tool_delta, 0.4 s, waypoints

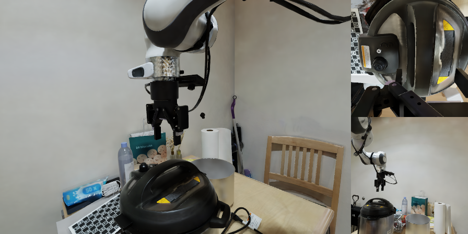R -31 140 461, -1 100 1, 71 2 -71, 76. Camera 535, -1 16 99, 100 5 0

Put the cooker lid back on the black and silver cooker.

R499501499498500500499
